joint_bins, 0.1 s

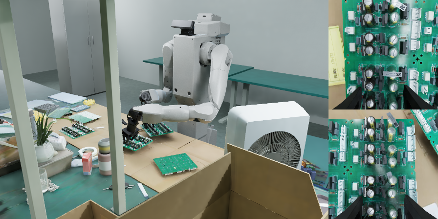R joints 14 -17 13 123 50 -45 81, 377 -94 79, 21 44 -87, 91 -41 1, 48. L joints 38 16 -52 -77 -26 45 72, 605 -66 62, 3 -33 -94, -100 -8 -1, 48. Camera 1692 1201 876, -70 -62 -34, -66 75 0

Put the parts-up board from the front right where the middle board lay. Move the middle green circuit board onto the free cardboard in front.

129 128 128 128 128 128 127 79 128 128 128 128 128 128 128 78
